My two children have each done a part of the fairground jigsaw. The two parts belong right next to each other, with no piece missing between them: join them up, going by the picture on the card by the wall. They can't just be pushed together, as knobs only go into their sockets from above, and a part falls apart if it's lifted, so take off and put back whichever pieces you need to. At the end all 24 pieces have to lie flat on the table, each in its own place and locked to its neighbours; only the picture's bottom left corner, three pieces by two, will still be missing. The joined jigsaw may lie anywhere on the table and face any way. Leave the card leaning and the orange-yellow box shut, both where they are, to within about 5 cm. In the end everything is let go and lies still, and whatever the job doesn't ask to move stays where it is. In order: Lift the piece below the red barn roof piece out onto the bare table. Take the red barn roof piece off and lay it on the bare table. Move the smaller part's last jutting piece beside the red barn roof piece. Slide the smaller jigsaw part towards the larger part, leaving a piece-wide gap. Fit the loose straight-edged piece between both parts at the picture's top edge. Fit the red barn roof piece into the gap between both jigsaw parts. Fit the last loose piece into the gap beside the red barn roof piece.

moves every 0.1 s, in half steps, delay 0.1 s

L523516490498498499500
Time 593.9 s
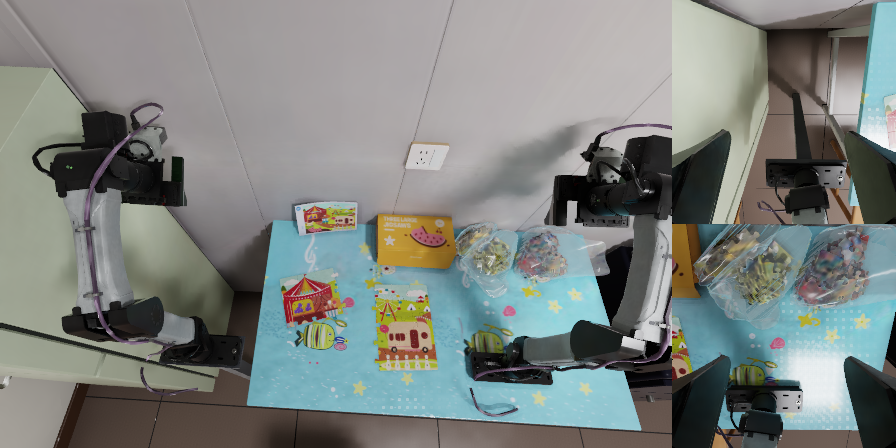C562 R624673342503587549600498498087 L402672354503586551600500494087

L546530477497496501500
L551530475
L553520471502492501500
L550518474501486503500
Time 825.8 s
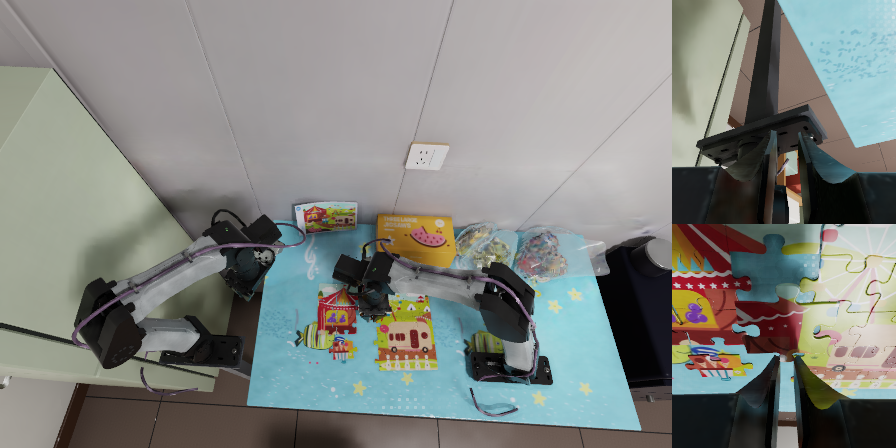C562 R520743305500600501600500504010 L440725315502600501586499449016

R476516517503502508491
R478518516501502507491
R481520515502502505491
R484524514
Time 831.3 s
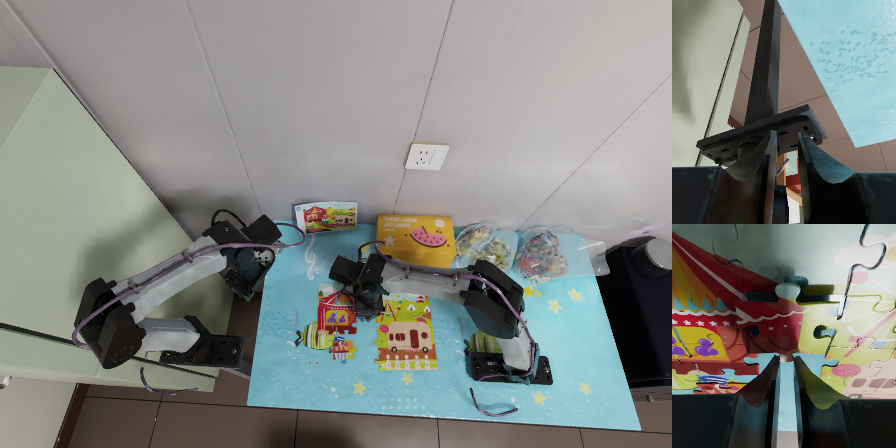C562 R517749307498600501600502503010 L440725315502600501586499449016

R504502500
R504502500
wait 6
R500500500
R501500498498500499491
hold
hold
hold
hold
R502506496499500497491
R504508497
R505512496498500495491
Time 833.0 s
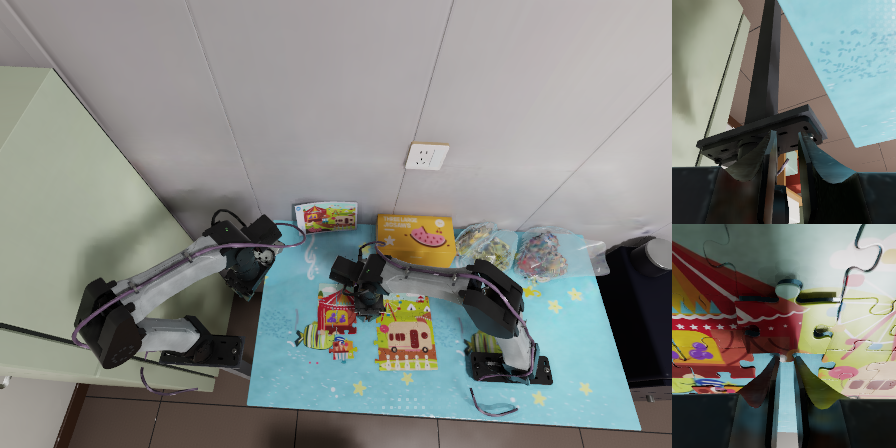C562 R518750307499600500600501503010 L440725315502600501586499449016

R505516496498500495491
R505512496
R505512496
R505512496498500495491
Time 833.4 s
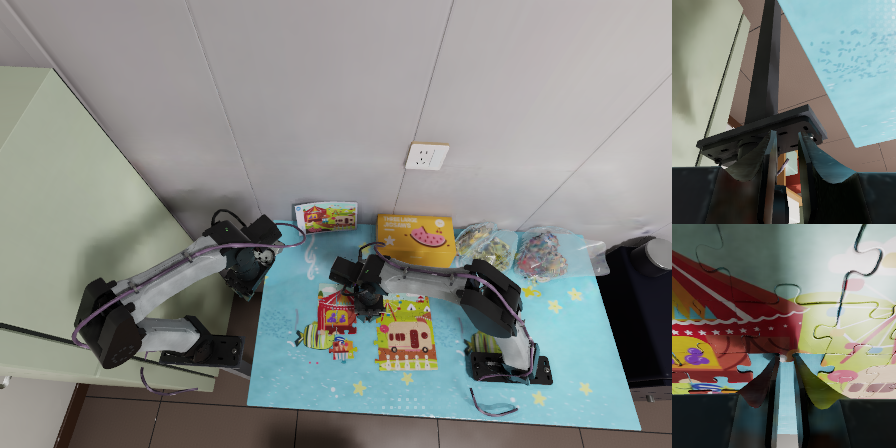C562 R518751307500600500600500503010 L440725315502600501586499449016

R502506496499500497491
R501498498500500500491
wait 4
R501498498500502500514
R501498498500500500513
R501498498500500500510
hold
hold
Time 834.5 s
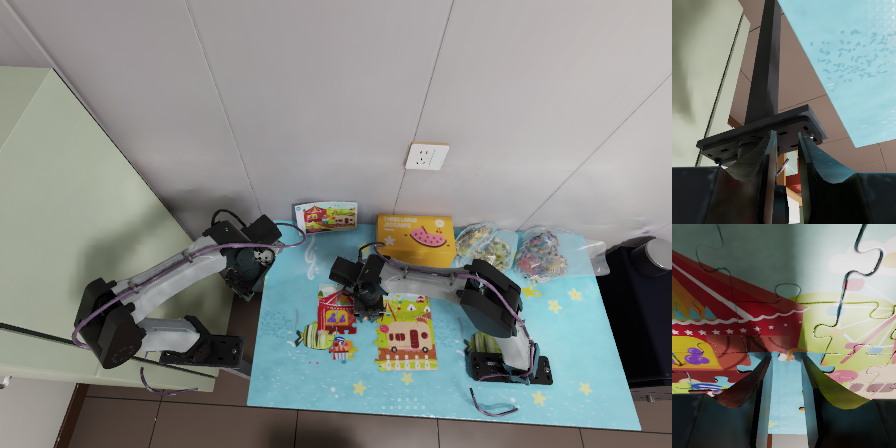C562 R518751307500600500600500503022 L440725315502600501586499449016

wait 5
R501482498
R499464497
R500440496
R499416497
R479412475
R465414450
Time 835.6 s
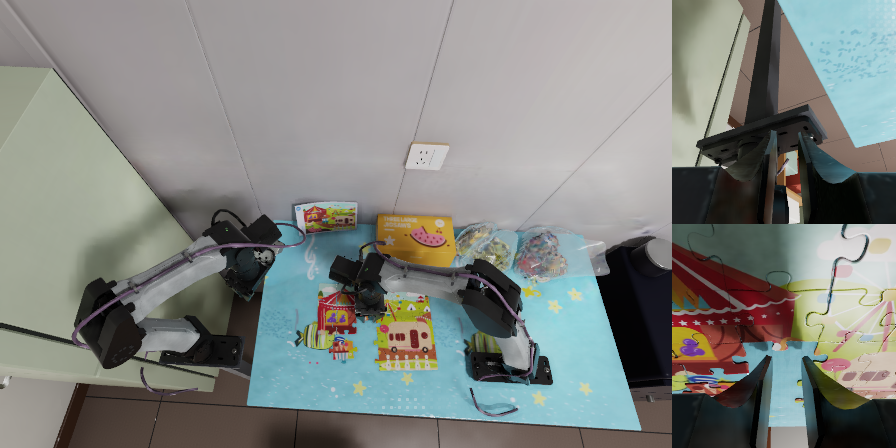C562 R519748306503600499600497503022 L440725315502600501586499449016

R464428440
R458440429
R457446428503504504500
R457450432503504504500
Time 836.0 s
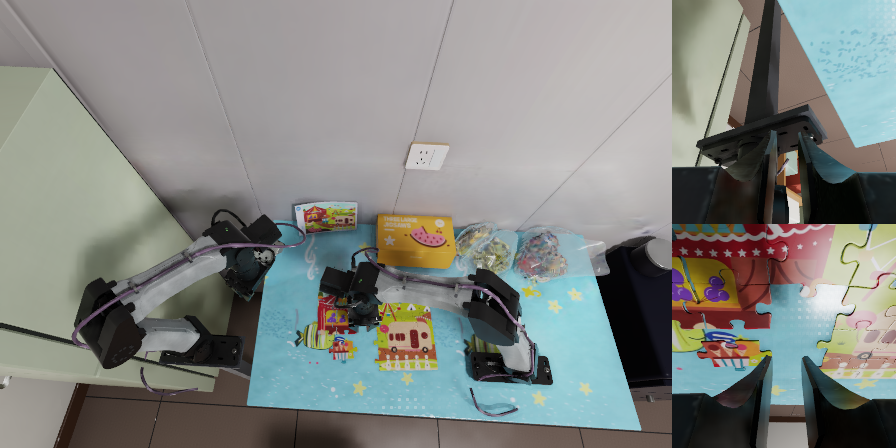C562 R513742297502600499600498506022 L440725315502600501586499449016

R456460429
R458474426
R464488436501506498500
R471510447500506496500
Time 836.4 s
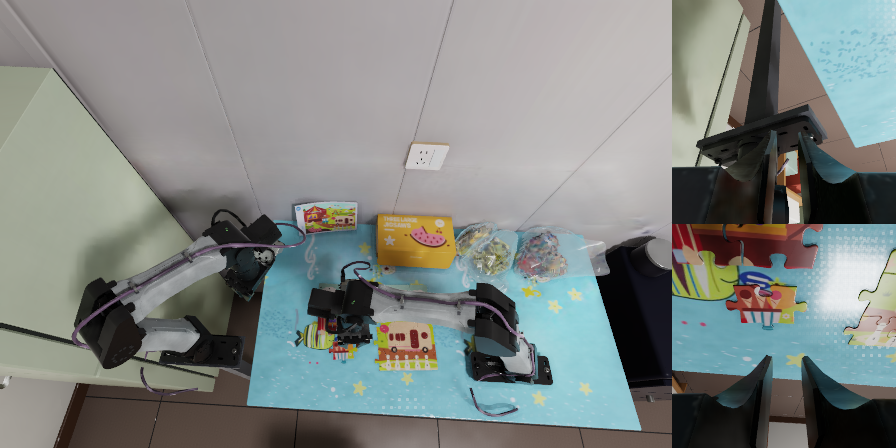C562 R506736286498600500600502507022 L440725315502600501586499449016

R477524458500506496500
R481518476501506498500
R482516486502506501500
R480514494503506504500
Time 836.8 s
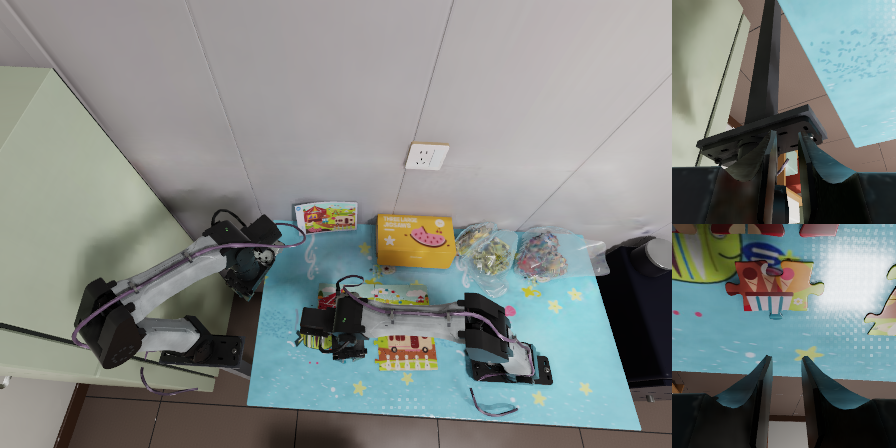C562 R504740280501600500600499507022 L440725315502600501586499449016

R479522498502504505500
R481530497502502505500
R484536496
R486532497
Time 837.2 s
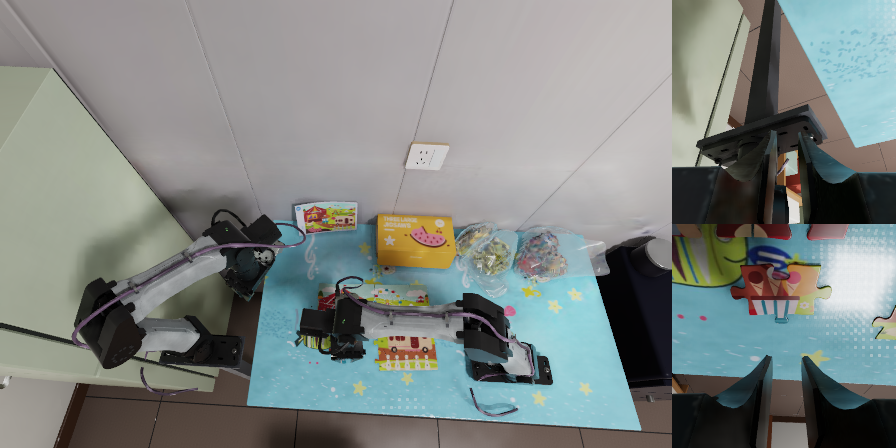C562 R503742280500600500600500506022 L440725315502600501586499449016

R484528496
R486526497
R487528495
R488524496
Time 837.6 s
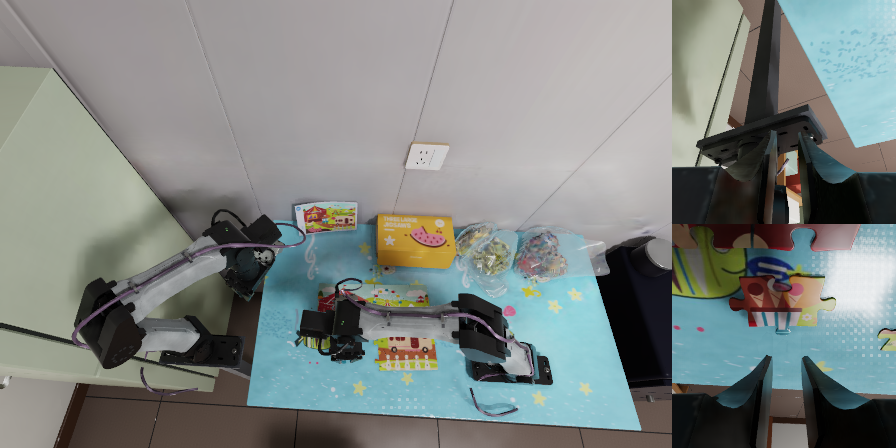C562 R503745280499600500600501506022 L440725315502600501586499449016

R488522496
R488518496
R488516496
R489514494
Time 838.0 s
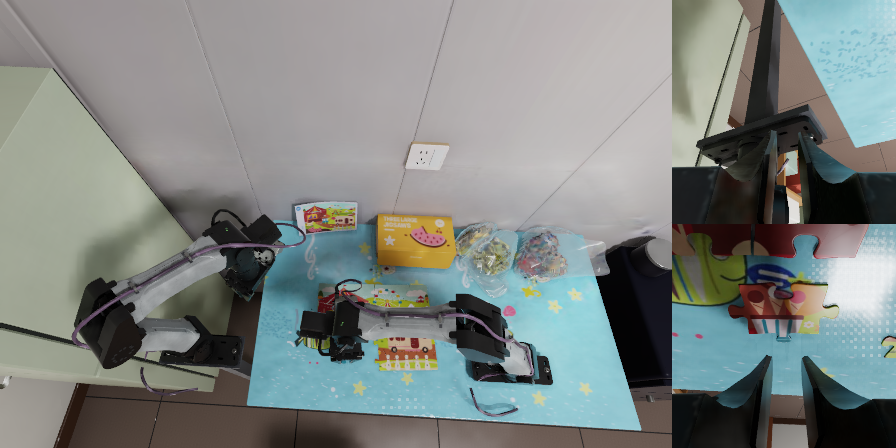C562 R502746280499600500600501506022 L440725315502600501586499449016

R491514495
R491512495
R491512495
R491512495
R491512495
R491512495
R491512495
R491512495
R491510495
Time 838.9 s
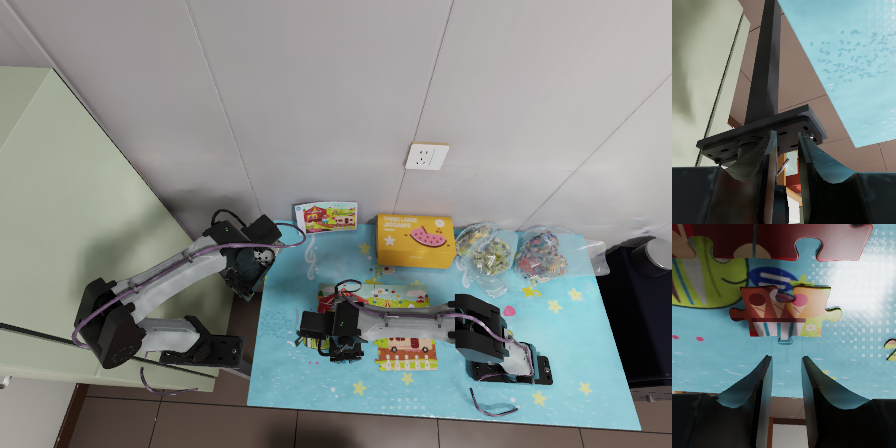C562 R502747280499600500600501506022 L440725315502600501586499449016

R493504496
R494498499
R496496500
R496496500
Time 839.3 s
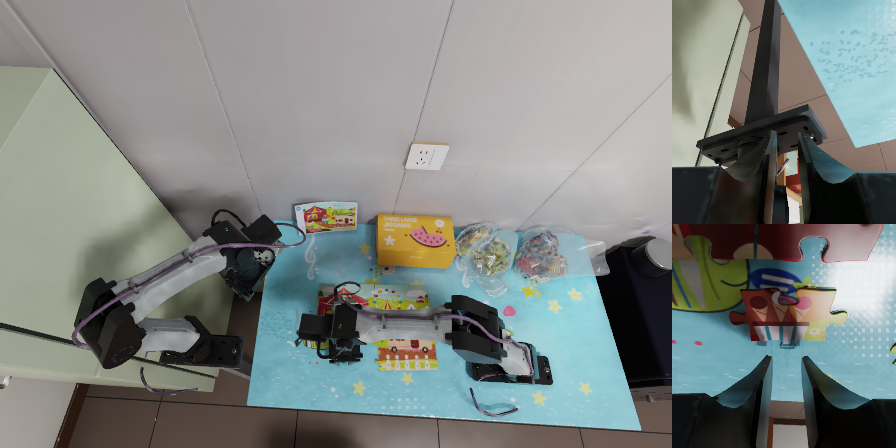C562 R502749279499600500600501505022 L440725315502600501586499449016

R496496500
R496496500
R496496500
R496496500
R496496500
R496496500
R497496501
R500508504500502500509
R502518505499502497509
R505526507500502496505
R508530506499500493500
R511526506499500493500
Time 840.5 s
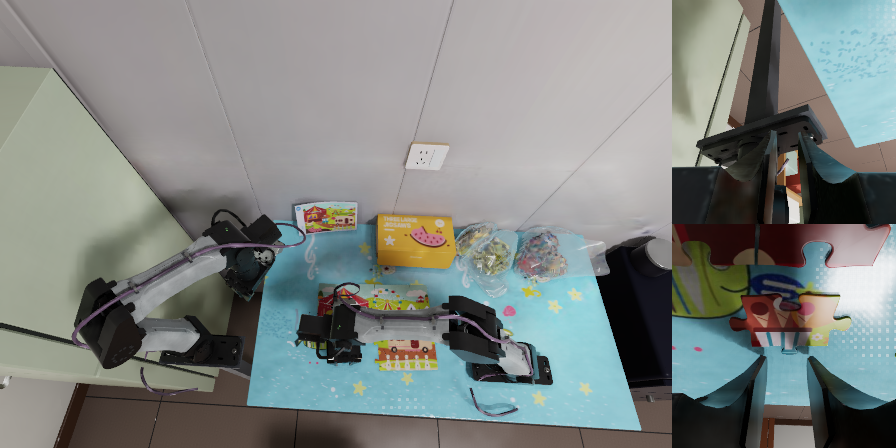C562 R501751279500600500600500505030 L440725315502600501586499449016

R511520506499500493500
R509518505
R509518505
R506510505499500497500
R503502506500500500500
R503502506
R503502506
R503502506
R503502506
R503502506
R504502505
R504502502
R504502502
R504502502
R504502502
R504502502
R504502502
R504502502
R504502502
R504502502
R504502502501500498470
R504502502501500498470
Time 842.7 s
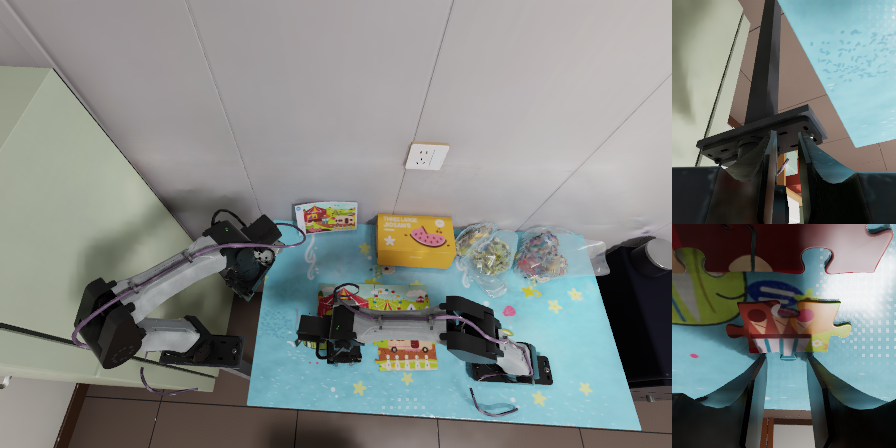C562 R502751279501600500600499505022 L440725315502600501586499449016

R501502503501502498486
R501502503501502498491
R501502503501502498491
R501502503501502498491
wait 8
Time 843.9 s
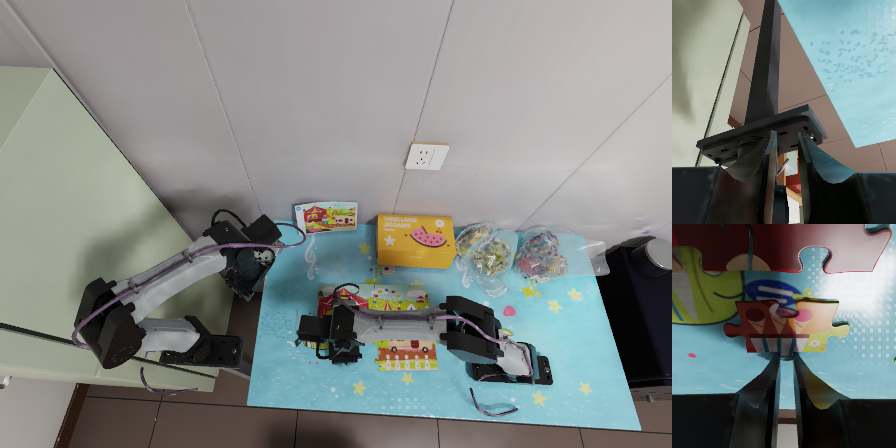C562 R502751279501600499600499505010 L440725315502600501586499449016

hold
hold
hold
hold
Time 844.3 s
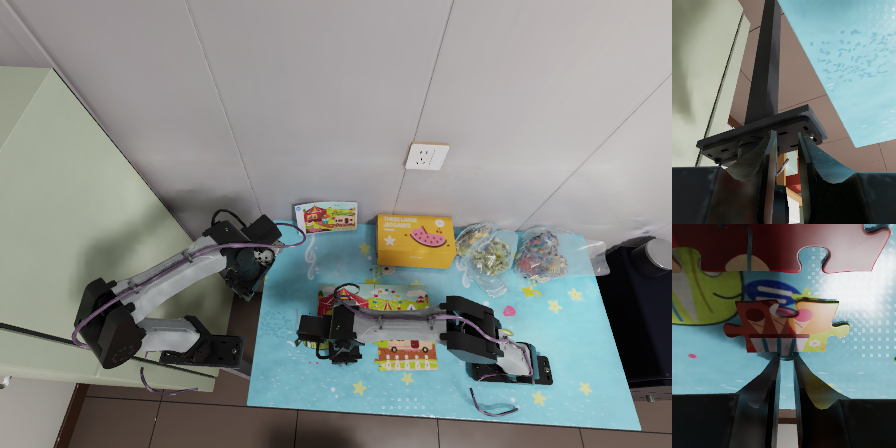C562 R502751279501600499600499505010 L440725315502600501586499449016

hold
R501484503
R501466503
R501440503
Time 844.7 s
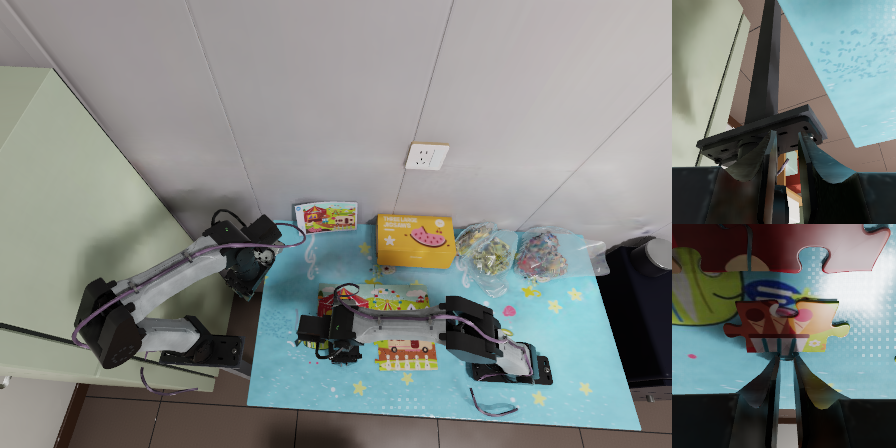C562 R502751279501600500600499505010 L440725315502600501586499449016

R502418501
R524416510
R545420521
R564420529
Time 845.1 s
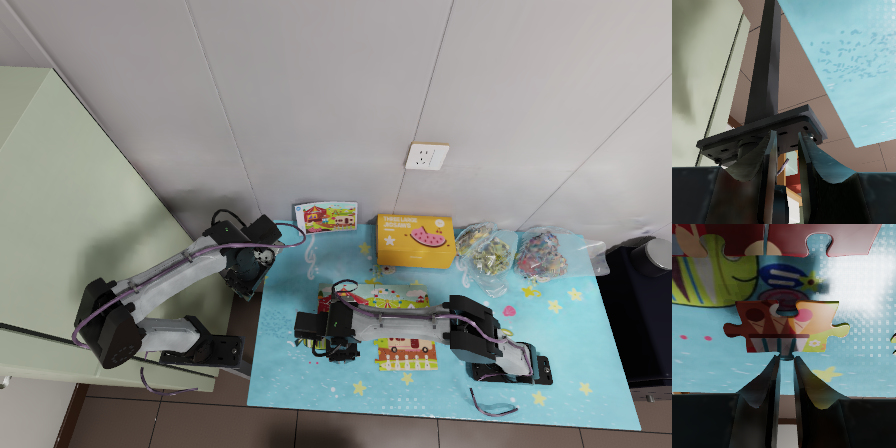C562 R501746280502600500600498504010 L440725315502600501586499449016

R568410533500498504491
R575416534500496509491
R582430538500494509491
R585446540500494509491
